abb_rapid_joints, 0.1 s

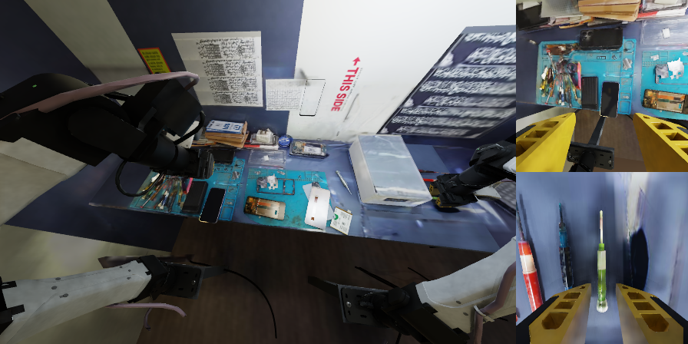R joints -38 127 94 -49 11 53, 341 -609 15, 1 -23 -97, -100 3 -1, 27. L joints -30 80 88 -80 -19 -26, 270 218 248, 40 15 -90, 2 -99 -15, 66. Camera 76 5 554, 52 10 -85, 10 -99 -5
T_ROB_R: MoveAbsJ [-37.8,126.7,94.3,-49.1,10.7,53.3], vmax, fine, tool0;
T_ROB_R: g_MoveTo 27.1;
T_ROB_L: MoveAbsJ [-29.8,80.5,87.5,-80.2,-18.6,-26.3], vmax, fine, tool0;
T_ROB_L: g_MoveTo 66.4;

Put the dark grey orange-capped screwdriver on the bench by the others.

T_ROB_R: MoveAbsJ [-37.8,126.6,95.0,-49.7,10.3,53.3], vmax, fine, tool0;
T_ROB_R: g_MoveTo 28.1;
T_ROB_L: g_MoveTo 67.8;
